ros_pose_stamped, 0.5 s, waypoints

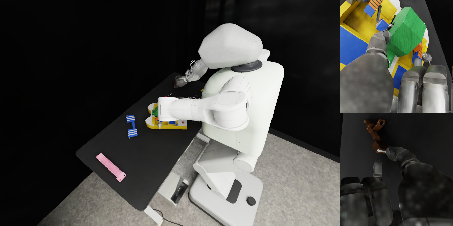R 562 -392 37, 67 -43 -60, -54 -84 0, 19, tips -43 -82 195, -42 -109 196, -24 -79 96, -4 -83 91, 16 -88 80. L 420 -16 103, 80 51 -32, 53 -85 -4, 66, tips -52 57 200, -52 135 200, -25 76 100, -5 79 94, 14 82 85. Camera -22 656 935, 36 -57 -74, -84 -54 0
right_pose: {position: {x: 0.5615, y: -0.3921, z: 0.0370}, orientation: {x: 0.858, y: -0.251, z: 0.430, w: 0.126}}
right_gripper: {position: 0.0192}
right_thumb: {thumb_x: -0.0431, thumb_y: -0.0818, thumb_z: 0.1952}
right_index: {index_x: -0.0421, index_y: -0.1091, index_z: 0.1961}
right_middle: {middle_x: -0.0239, middle_y: -0.0786, middle_z: 0.0961}
right_ring: {ring_x: -0.0044, ring_y: -0.0827, ring_z: 0.0905}
right_little: {little_x: 0.0164, little_y: -0.0881, little_z: 0.0797}
left_pose: {position: {x: 0.4203, y: -0.0161, z: 0.1027}, orientation: {x: -0.785, y: -0.212, z: -0.556, w: 0.175}}
left_gripper: {position: 0.0665}
left_thumb: {thumb_x: -0.0525, thumb_y: 0.0573, thumb_z: 0.2002}
left_index: {index_x: -0.0517, index_y: 0.1355, index_z: 0.2001}
left_middle: {middle_x: -0.0249, middle_y: 0.0765, middle_z: 0.0995}
left_ring: {ring_x: -0.0047, ring_y: 0.0787, ring_z: 0.0942}
left_little: {little_x: 0.0141, little_y: 0.0825, little_z: 0.0846}

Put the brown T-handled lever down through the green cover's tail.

right_pose: {position: {x: 0.5812, y: -0.4050, z: 0.0195}, orientation: {x: 0.860, y: -0.249, z: 0.426, w: 0.127}}
right_gripper: {position: 0.0182}
right_ring: {ring_x: -0.0043, ring_y: -0.0825, ring_z: 0.0907}
right_little: {little_x: 0.0163, little_y: -0.0882, little_z: 0.0796}
left_pose: {position: {x: 0.4203, y: -0.0162, z: 0.1027}, orientation: {x: -0.785, y: -0.212, z: -0.556, w: 0.175}}
left_gripper: {position: 0.0691}
left_thumb: {thumb_x: -0.0521, thumb_y: 0.0582, thumb_z: 0.2002}
left_index: {index_x: -0.0516, index_y: 0.1352, index_z: 0.2001}
left_ring: {ring_x: -0.0048, ring_y: 0.0787, ring_z: 0.0941}
